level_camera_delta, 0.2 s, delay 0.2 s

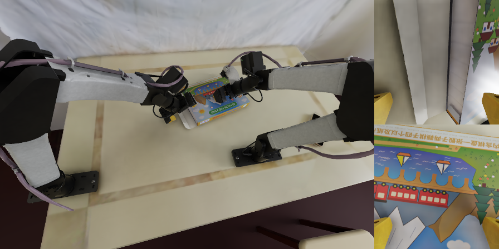R 222 514 435, -29 85 45, 83 -1 56, 94. L 26 528 325, 47 86 22, 78 -52 36, 93. Camera 567, 8 89 44, 100 -8 0

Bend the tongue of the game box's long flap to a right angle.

R501512488495499498501 L518506509501500499501
